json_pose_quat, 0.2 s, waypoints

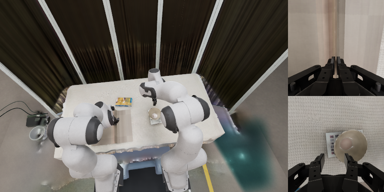R 495 -140 150, -17 -1 -98, -98 -4 17, 42. L 363 202 58, 0 -14 -99, 5 -99 14, 4. Camera -156 -42 1256, 54 -1 -84, -7 -100 -3
{"right": {"position": [0.495, -0.140, 0.150], "rotation": [0.063, 0.720, -0.689, -0.060], "gripper": 0.042}, "left": {"position": [0.363, 0.202, 0.058], "rotation": [0.071, 0.997, 0.023, -0.001], "gripper": 0.004}}

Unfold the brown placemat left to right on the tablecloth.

{"right": {"rotation": [0.064, 0.720, -0.689, -0.060]}, "left": {"position": [0.365, 0.180, 0.049], "rotation": [0.022, 0.999, 0.023, -0.001], "gripper": 0.000}}
